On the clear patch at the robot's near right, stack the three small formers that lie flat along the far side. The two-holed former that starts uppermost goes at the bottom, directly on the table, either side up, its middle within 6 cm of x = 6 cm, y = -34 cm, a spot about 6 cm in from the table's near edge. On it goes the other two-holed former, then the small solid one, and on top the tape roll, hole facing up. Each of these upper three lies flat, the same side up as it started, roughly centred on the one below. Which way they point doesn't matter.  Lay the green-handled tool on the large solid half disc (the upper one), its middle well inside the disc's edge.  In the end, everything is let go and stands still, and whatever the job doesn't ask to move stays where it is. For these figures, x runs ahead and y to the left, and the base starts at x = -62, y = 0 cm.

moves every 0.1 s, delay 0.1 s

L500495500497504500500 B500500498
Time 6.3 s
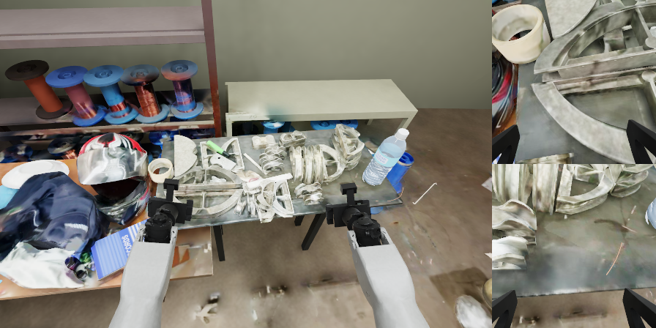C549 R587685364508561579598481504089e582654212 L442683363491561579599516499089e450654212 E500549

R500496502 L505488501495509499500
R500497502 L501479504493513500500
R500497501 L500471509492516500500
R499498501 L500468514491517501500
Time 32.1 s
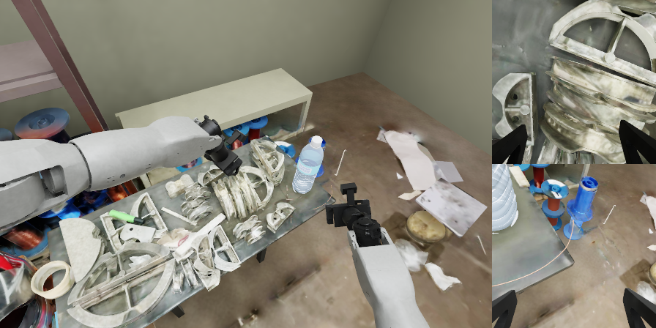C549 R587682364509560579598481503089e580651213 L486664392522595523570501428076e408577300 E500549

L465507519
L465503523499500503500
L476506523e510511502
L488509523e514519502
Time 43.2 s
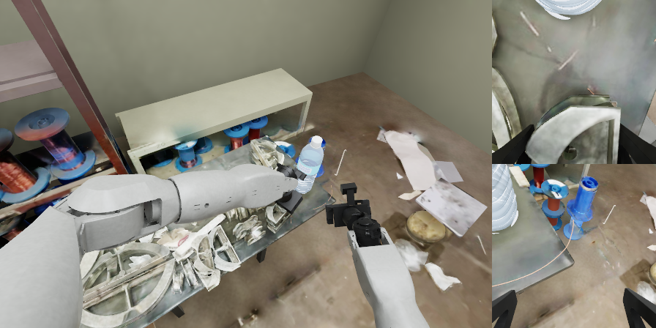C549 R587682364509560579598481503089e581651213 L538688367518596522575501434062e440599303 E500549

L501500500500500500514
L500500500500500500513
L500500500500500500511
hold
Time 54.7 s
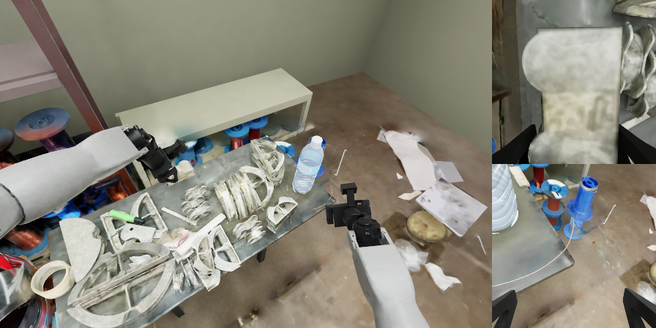C549 R587682364509560579598481503089e580651213 L439670386525595517555500417060e388584281 E500549

L537488489500499499490
L524497489
L526499490499499499490
L530497492501497500490
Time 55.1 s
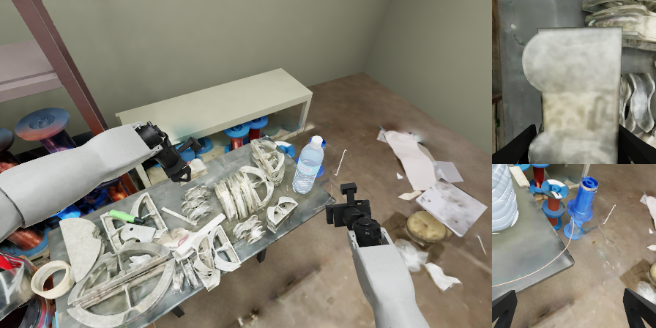C549 R587682364509560579598481503089e580651213 L451666382525595517557500418060e388585280 E500549

L539494491
L533497491e505500506
L531499490499500499490e506499508
L531494494500498500490
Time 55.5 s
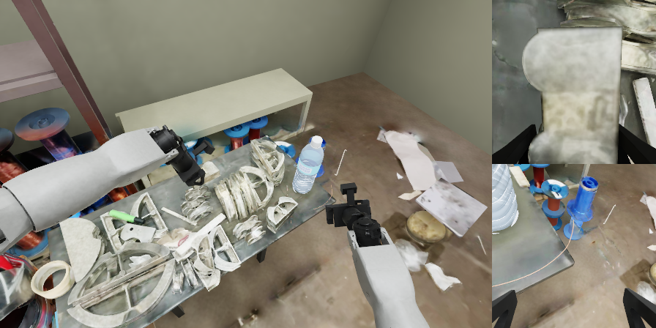C549 R587682364509560579598481503089e580651213 L463667378525595518559500419060e390588281 E500549

L537490495
L528494495
L532498490500500499490
L533496491501498500490
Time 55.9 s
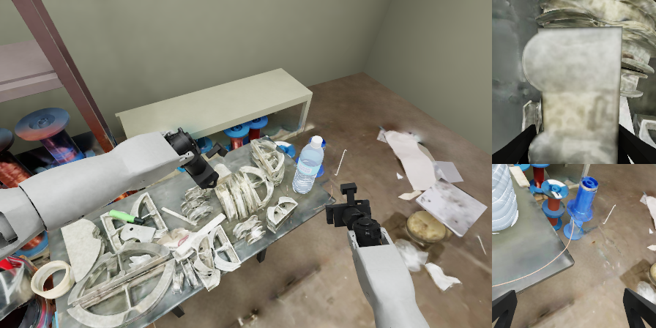C549 R587682364509560579598481503089e580651213 L473666375524595519561500421060e393588283 E500549

L537489494
L530485502502500499490
L531486500502499499490
L533491496
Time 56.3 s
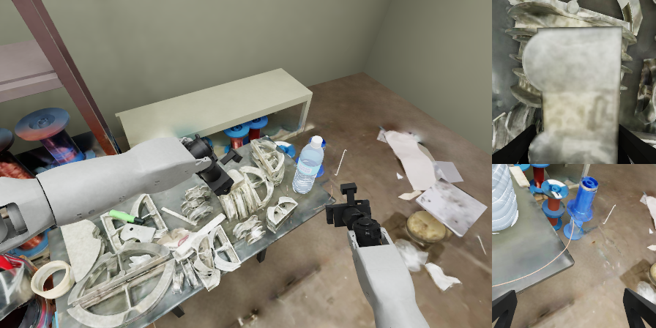C549 R587682364509560579598481503089e580651213 L484666371523595519563500422060e396585288 E500549

L539493491501499499490
L530495494
L533493493
L533493493501499499490e515498512
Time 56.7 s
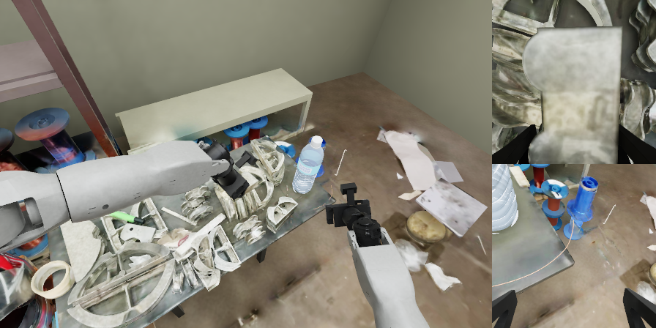C549 R587682364509560579598481503089e580651213 L495666367523595519565500424060e400585291 E500549

L539494491
L530493495
L533493494501500499490
L534496491500498499490e519501512
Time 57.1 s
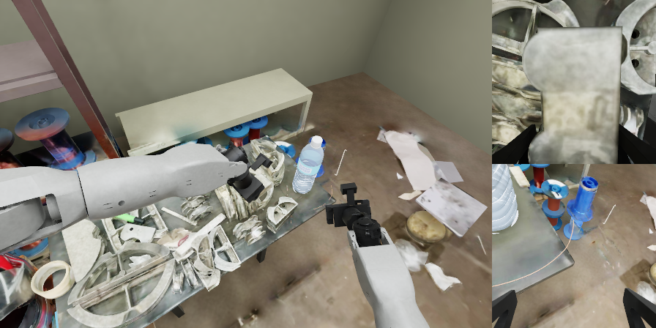C549 R587682364509560579598481503089e580651213 L507665364523595521566501425060e407586295 E500549

L539497488500499499490e522500513
L530496492
L531495495501500499490
L528499496
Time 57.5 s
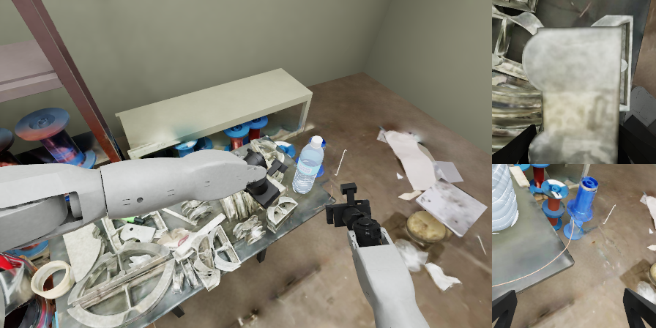C549 R587682364509560579598481503089e581651213 L518666360522595520567500426060e414587299 E500549

L527503494501499499490e518502509
L523505493e515499508
L519502494
L512499502
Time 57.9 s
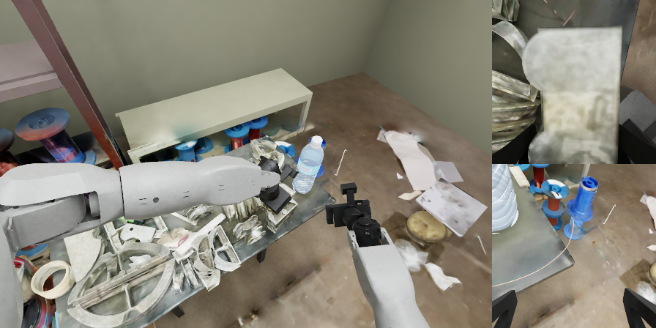C549 R587682364509560579598481503089e581651213 L526669356521596520569500427060e419588301 E500549

L507502505
L503505504
L502506501
L504506499
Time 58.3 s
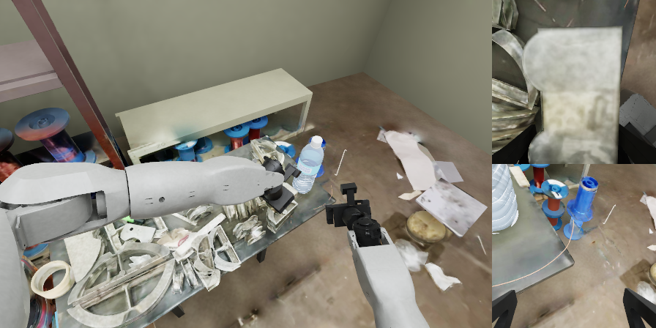C549 R587682364509560579598481503089e581651213 L527670358521595522569501428060e421589302 E500549

L505506499
L505505500
L505502500
L504499501
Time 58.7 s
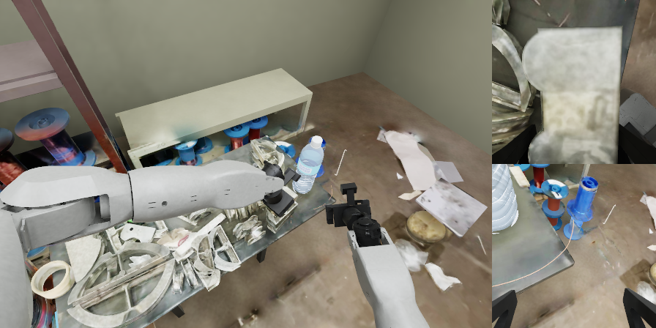C549 R587682364509560579598481503089e581651213 L528674357521595521569501427060e422591301 E500549

L504497502
L503497502
L503497502
L503497502
L503497502
L502498502
L502498502
hold
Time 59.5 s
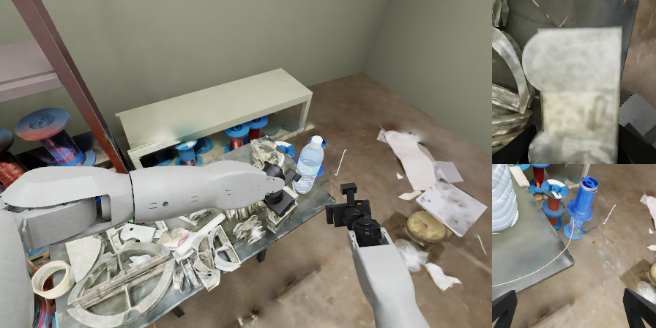C549 R587682364509560579598481503089e581651213 L528674357522595522569501427060e422591301 E500549

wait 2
L500505501
L500510501
L500513500
L499513497
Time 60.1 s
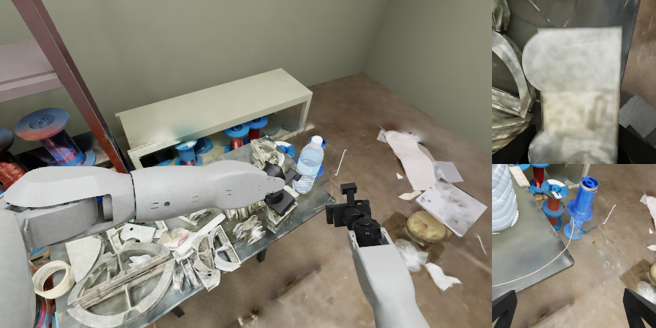C549 R587682364509560579598481503089e581651213 L529674358522595523569501427060e423591301 E500549

L499511497
L500512496
L500512496
L500512497
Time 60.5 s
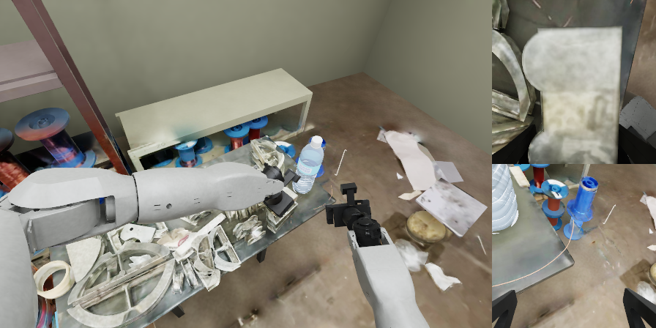C549 R587682364509560579598481503089e581651213 L529677358522595523569501428060e424592301 E500549

L500511497e501511495
L500508496e500510495
L499505497
L498506495
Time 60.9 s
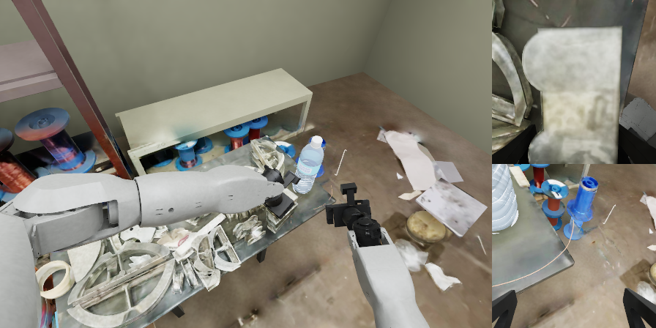C549 R587682364509560579598481503089e581651213 L529679358523595523569501428060e424594300 E500549

L498504497
L498504497499499500518
L498504497499499500518
L498504497499500500517
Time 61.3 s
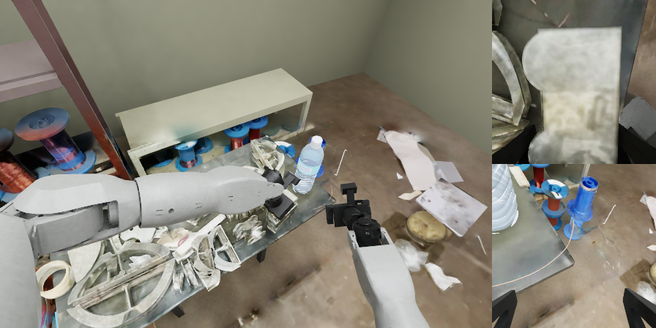C549 R587682364509560579598481503089e581651213 L529679358523595523569501428067e424595300 E500549

L498506496
L497506496
L497506496
L497507496
L497507496
L497507496
L497506496
L497506496
L497507496
L496507496
L497506495
L497506495
L497507496
L496507496
L497506496
L497506496
L497507496
L496507496
L496507496
L497506496
L497506496
L496507496
L496507496
L497507496
L497506496
L498505497
L498505498
L498505497
L498504497
L494492494
L491480492
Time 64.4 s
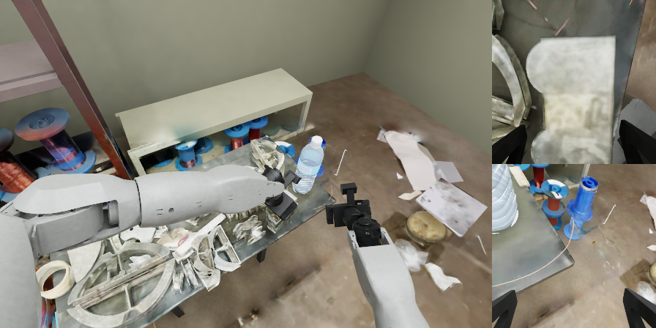C549 R587682364509560579598481503089e581651213 L530678358523595523569500428077e423594300 E500549

L481468489499502501500
L470459493500503502500
L460474498501505503496
L456492501501507503500
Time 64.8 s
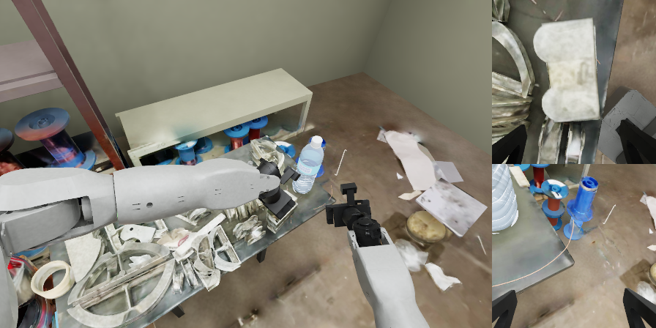C549 R587682364509560579598481503089e581651213 L524665353524595521566500425076e415589299 E500549

L454503501500507504500
L468505498499504503500
L471503498499504503500
L467502498500507503500
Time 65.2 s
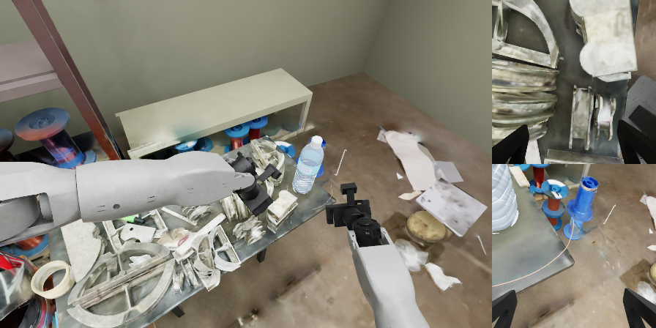C549 R587682364509560579598481503089e580651213 L510665354523595519560502420073e404582296 E500549

L461499500500508503500
L468500503500504503500
L468500505501504503493e482496488
L466502500501507503493e479497485
